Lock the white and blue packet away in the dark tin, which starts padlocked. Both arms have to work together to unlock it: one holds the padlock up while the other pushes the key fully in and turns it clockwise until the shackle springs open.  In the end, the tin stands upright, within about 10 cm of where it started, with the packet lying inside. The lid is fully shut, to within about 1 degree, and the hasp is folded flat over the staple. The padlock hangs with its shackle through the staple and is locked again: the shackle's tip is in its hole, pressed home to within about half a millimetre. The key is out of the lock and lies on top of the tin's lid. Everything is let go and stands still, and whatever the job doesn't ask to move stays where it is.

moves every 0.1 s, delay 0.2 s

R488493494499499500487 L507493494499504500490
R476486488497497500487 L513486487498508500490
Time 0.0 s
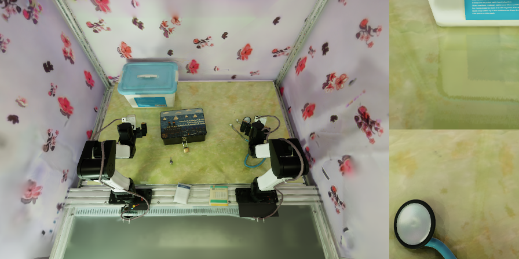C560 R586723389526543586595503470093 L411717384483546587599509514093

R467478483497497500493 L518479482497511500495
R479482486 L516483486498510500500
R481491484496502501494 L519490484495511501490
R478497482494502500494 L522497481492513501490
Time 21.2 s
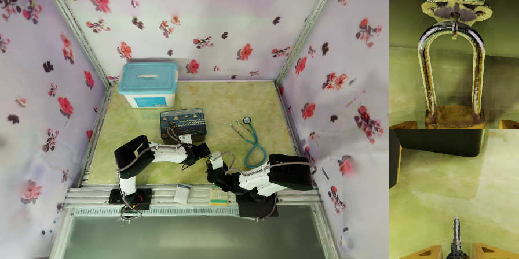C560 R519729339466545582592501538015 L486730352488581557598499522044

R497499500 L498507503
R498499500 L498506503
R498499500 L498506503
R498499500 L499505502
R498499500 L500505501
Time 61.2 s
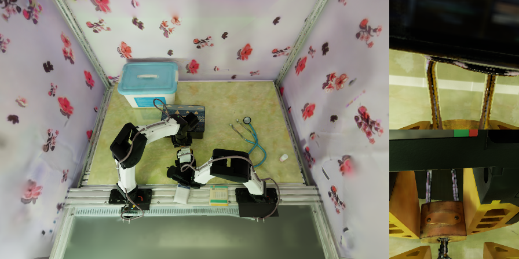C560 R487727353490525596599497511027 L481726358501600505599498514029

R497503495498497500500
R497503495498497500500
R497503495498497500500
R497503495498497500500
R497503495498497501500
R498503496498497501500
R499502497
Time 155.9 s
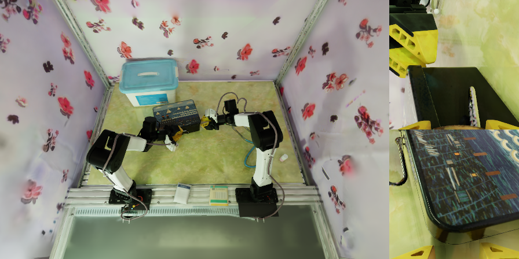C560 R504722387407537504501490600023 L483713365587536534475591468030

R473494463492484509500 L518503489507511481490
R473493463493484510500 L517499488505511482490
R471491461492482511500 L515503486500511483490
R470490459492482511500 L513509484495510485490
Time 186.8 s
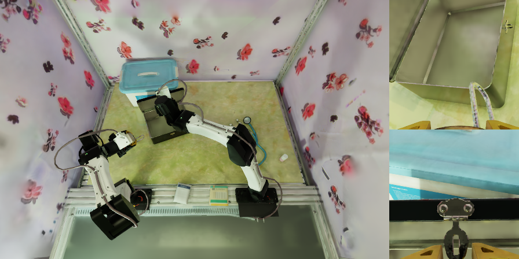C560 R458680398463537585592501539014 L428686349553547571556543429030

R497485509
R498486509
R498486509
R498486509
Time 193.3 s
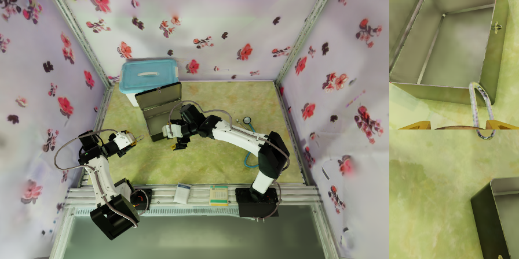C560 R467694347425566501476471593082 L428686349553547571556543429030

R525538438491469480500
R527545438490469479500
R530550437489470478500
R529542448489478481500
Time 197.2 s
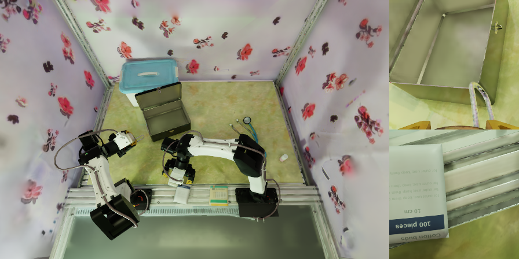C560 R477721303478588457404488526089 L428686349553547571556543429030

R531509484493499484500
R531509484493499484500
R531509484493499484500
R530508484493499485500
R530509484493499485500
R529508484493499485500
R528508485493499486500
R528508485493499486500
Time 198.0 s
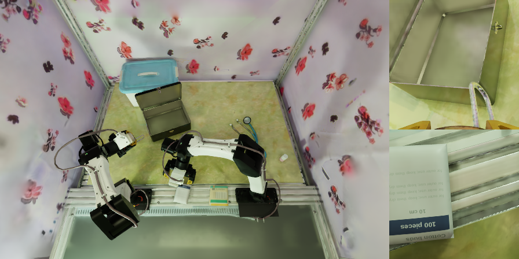C560 R478722303479588457404490526089 L428686349553547571556543429030

R527507485494499487500
R527507485494499487500
R527507485494499487500
R526513483494499487500
R524519480494499487500
R523523479494499487500
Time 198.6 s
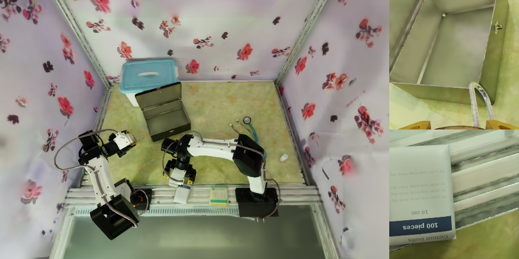C560 R478722303480588456404491525089 L428686349553547571556543429030

R519523481495499489500
R515520485495500491500
R513514489496501492500
R513513490496502492500
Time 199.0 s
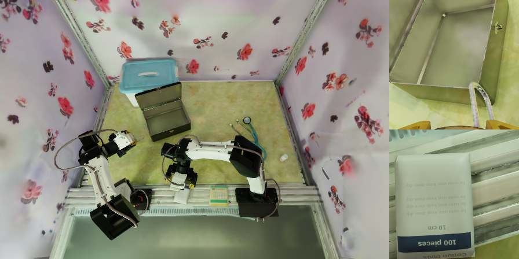C560 R481726299486588454403496523089 L428686349553547571556543429030

R513514489496502492500
R514513488496502492500
R515514488496501492500
R515514489496501492500
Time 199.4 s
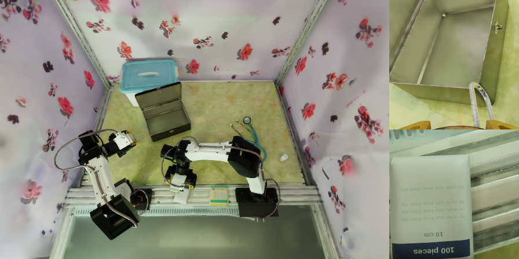C560 R480728298486588454403496522089 L428686349553547571556543429030

R514513490496502492500
R515512490496502492500
R515510490496502492500
R515509491496502492500
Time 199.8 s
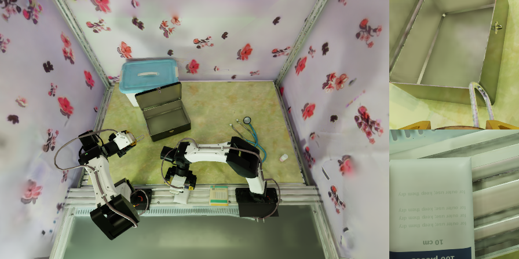C560 R480730297486588454403496522089 L428686349553547571556543429030

R515508491496502492500
R516508491496502492500
R517508491496501491500
R517508491496501491500
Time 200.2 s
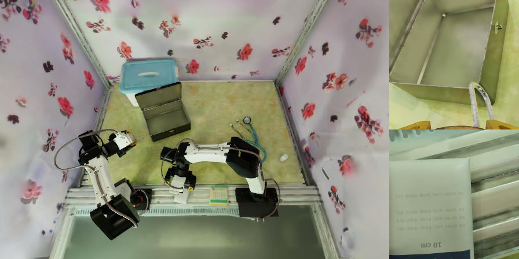C560 R479731297485588454403495522089 L428686349553547571556543429030

R517508491496501491500
R516507491496501492500
R516507492496501492500
R516507492496501492500
R516507492496501492500
R516507492496501492500
R516507492496501492500
R516506492496501492500
R513504493497501493500
R510501494497501495500
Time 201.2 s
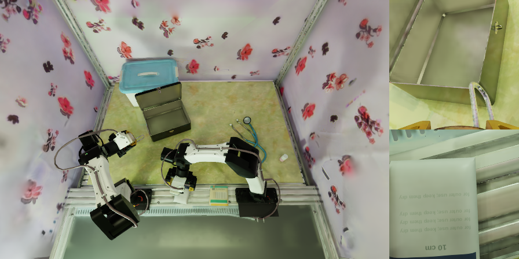C560 R481732296487588454403497522089 L428686349553547571556543429030

R509499495497501496500
R509499495497501496500
R508499495497501496500
R507499496498501496500
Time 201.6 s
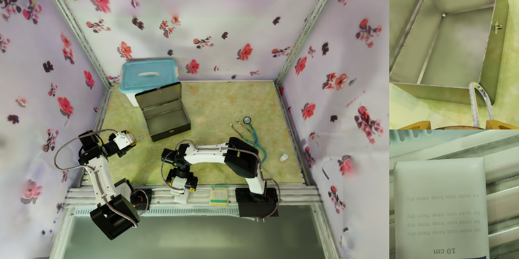C560 R482733296488588453403499523089 L428686349553547571556543429030

R507498496498501496500
R507498496498500496500
R507498496498500497500
R507498496498500497500
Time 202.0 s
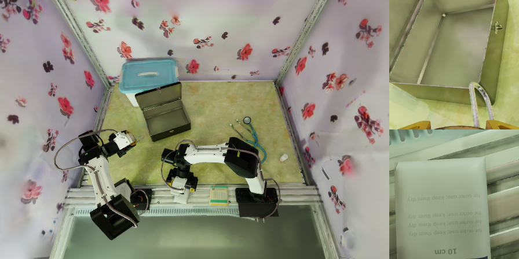C560 R482733296489588453403500523089 L428686349553547571556543429030

R507498496498500497500
R507498496498500497500
R507498496498500497500
R506498496498500497500
R505498497
R503499498
R502499498
R501499498
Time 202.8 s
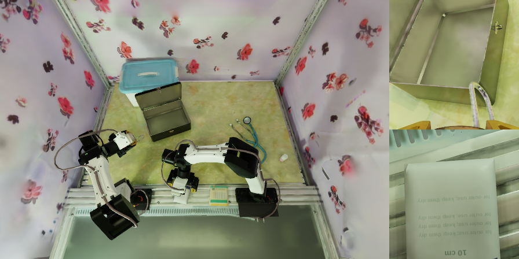C560 R484733295491587452403503523089 L428686349553547571556543429030

R501499499
R500505495
R500510492
R499513491
R494511494
R490510498500501504496
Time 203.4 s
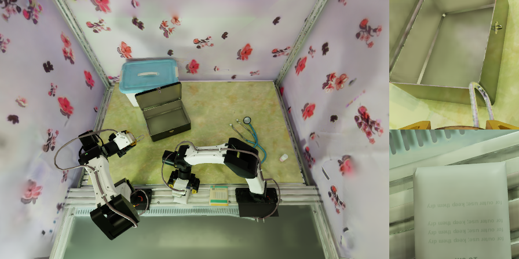C560 R485734293494587452403505523089 L428686349553547571556543429030

R489509498500501504500
R490510498500501504500
R490508498500501504500
R490507498500501504500
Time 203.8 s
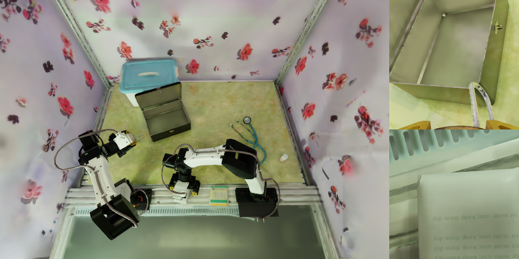C560 R486737291495587451403507523086 L428686349553547571556543429030

R489507499501501504500
R490506499501501504500
R491506499500501504500
R491504501500501504500
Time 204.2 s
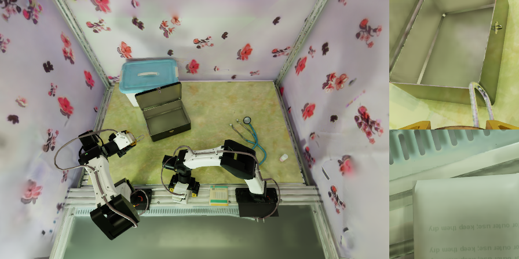C560 R485739290494587451403507523086 L428686349553547571556543429030

R491504501501501504500
R492504502501500503500
R492504502501500503500
R493504502501500503500
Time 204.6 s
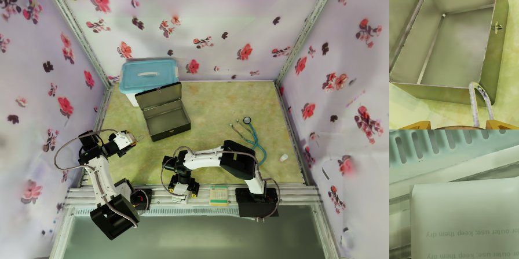C560 R485739290494587451403506523086 L428686349553547571556543429030

R493504502501500503500
R493504502501500503500
R493504502501500503500
R493504502501500503500
R493503502501500503500
R495503501
R497503501
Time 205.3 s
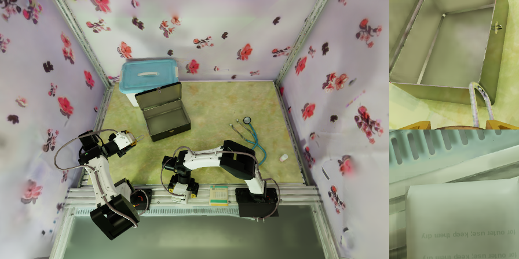C560 R484739290493587451403505523086 L428686349553547571556543429030

R498503501
R499502501
R500502501
R500502501
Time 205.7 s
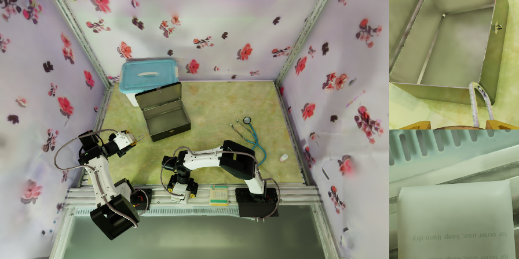C560 R483739290491587451403503523085 L428686349553547571556543429030

R500502501
R500502501
R500502501
R500502501
R500502501
R500502501501500500495
R500502501501500500495
R501502501501500499494
R502502501500500499494
R502502501501500499494
R502502501501500499494
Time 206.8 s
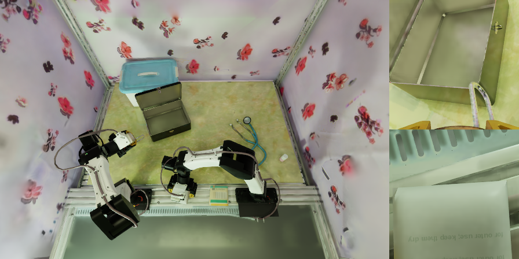C560 R483740290490587451403502523080 L428686349553547571556543429029

R502502502501500499494
R502502502501500499494
R502502502501500499494
R502502502501500499494
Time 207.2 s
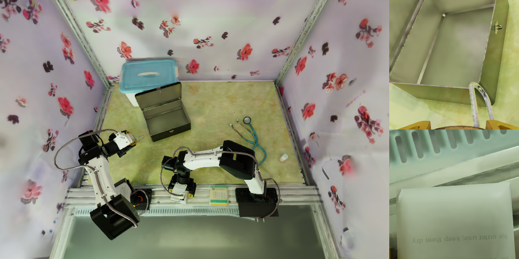C560 R482740290490586450403502524070 L428686349553547571556543429029

R502502502501500499494
R502502502501500499494
R502502502502500499495
R502502502502500499507
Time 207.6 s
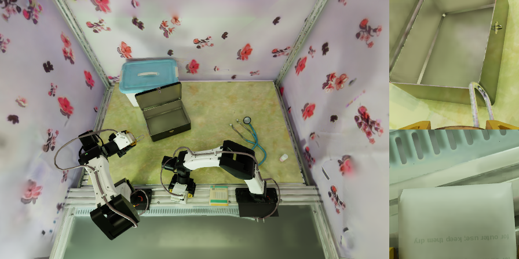C560 R482739289490586450403502524067 L428686349553547571556543429029

R502502503
R502502503
R502502502
R502502502
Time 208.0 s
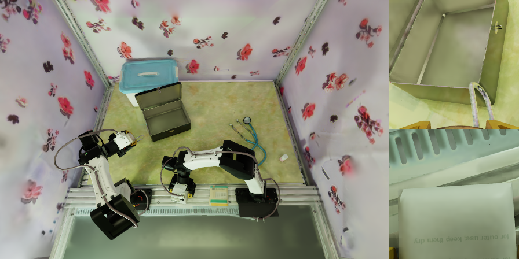C560 R482739289490586450403502524067 L428686349553547571556543429029

R502502503
R502502503
R502502502
R502502502
R500485512501504499500
R497469521501507500500
R494456532500512500500
R490444540500516502500
R489444544499518504500
R492447542499519504500
R495454532498516504500
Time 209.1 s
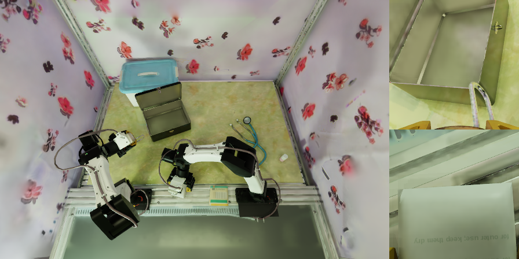C560 R480734298486586451406503534067 L428686349553547571556543429029

R493456533497517505500
R491456535497518507500
R489456533497517508500
R488455536497518509500
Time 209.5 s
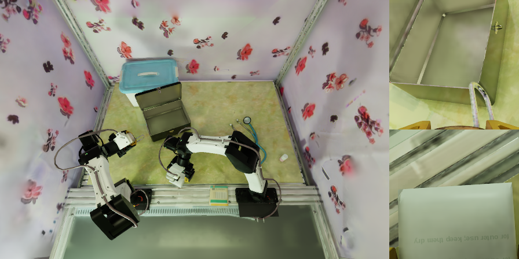C560 R478729310478586454413504550067 L428686349553547571556543429029

R486453537497519509500
R486454534498517510500
R486455537498518510500
R486456538498519510500
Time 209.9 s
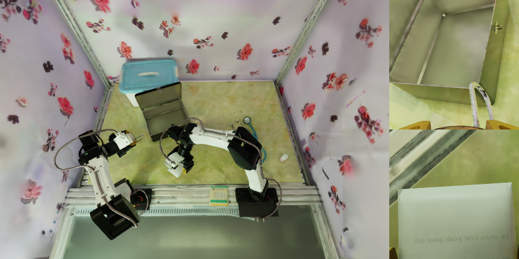C560 R476724321468585458424503565067 L428686349553547571556543429029

R485457536498517510500
R483458540499518511500
R482461543499519511500
R484466538499517510500
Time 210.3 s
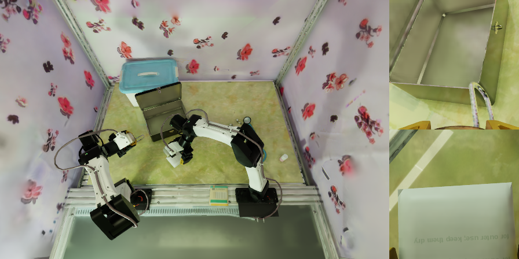C560 R475720331460584463435503576067 L428686349553547571556543429029

R482471543499518510500
R481476546498519510500
R482479542499517510500
R482479546500518510500
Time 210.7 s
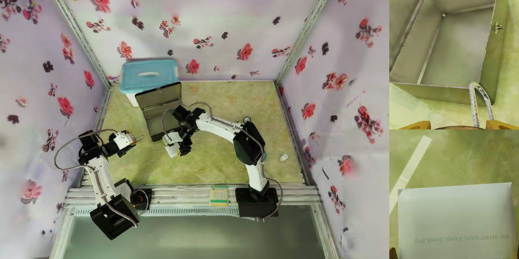C560 R472715343450582470452502587067 L428686349553547571556543429029

R481478549500520511500
R481477546501517511500
R481478550502519511500
R481478553502520511500
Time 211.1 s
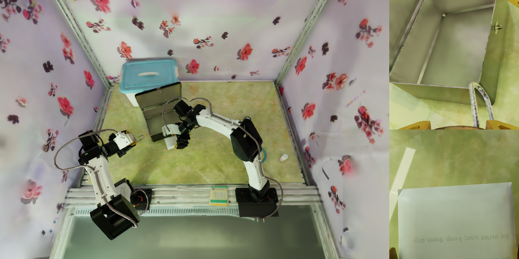C560 R469716353444580477468505595067 L428686349553547571556543429029

R482477549503518510500
R483478552504519510500
R485478552505519509500
R485477550506517509500
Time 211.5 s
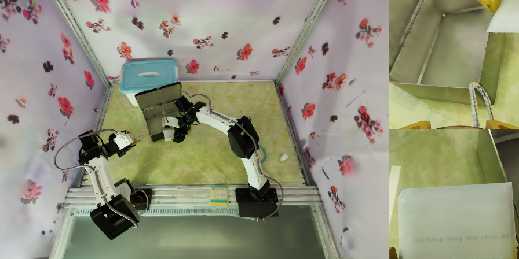C560 R466716363439577484483507598067 L428686349553547571556543429029

R487477548506516508500
R488478545506514508500
R490480543507513507500
R492482540507511507500
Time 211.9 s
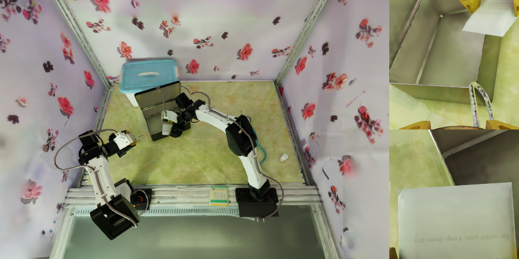C560 R463716372435576492497509600067 L428686349553547571556543429029

R494482535507510506500
R495482532506509505500
R495483531506508505500
R496483529506507505500
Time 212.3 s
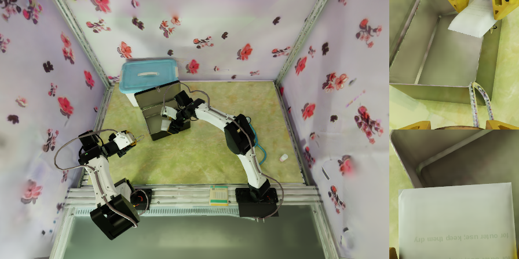C560 R461716378433574498506508599067 L428686349553547571556543429029

R497484527507507505500
R497484526507506505500
R497484525507506504500
R497484524506505504500
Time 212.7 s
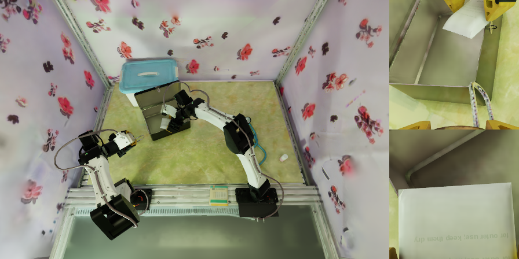C560 R460716381432574501511509599067 L428686349553547571556543429029

R498484523506504504500
R498484522507504504500
R499484521507504504500
R499484520507504504500
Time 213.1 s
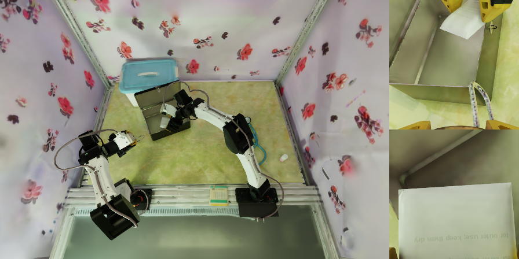C560 R460716382432573502513509599067 L428686349553547571556543429029

R499484520506503504500
R499484519506503504500
R499484519506503504500
R499484519506503504500
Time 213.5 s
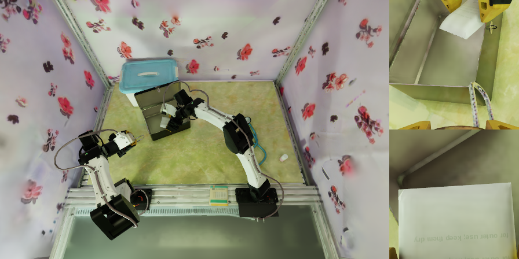C560 R460717383432574503513509599067 L428686349553547571556543429029

R499484519506503504500
R499484519506503504500
R499484517506503504500
R497485513505501504500
R496487507504500503500
R495488503503500503500
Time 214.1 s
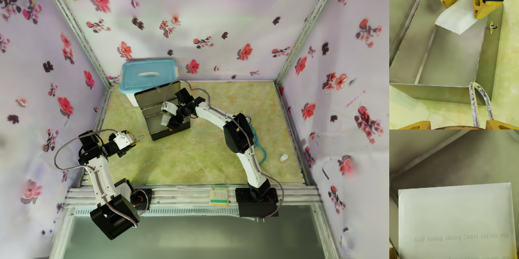C560 R461716386432573506516507599067 L428686349553547571556543429029

R496491502503499502500
R496492501502499502500
R496492501
R496491501502499502500
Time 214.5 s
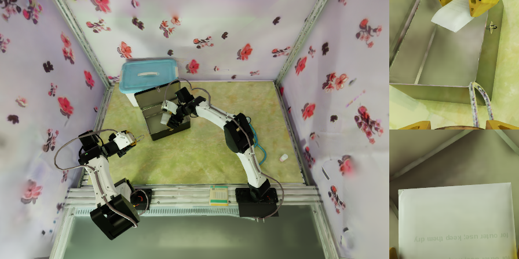C560 R461715387431572507516505599067 L428686349553547571556543429029

R496492501502499502500
R496492501
R496492501
R496492501
R496492501
R496491501502499502500
R497492501
R498495500
R498496499
R498496499
R494499506
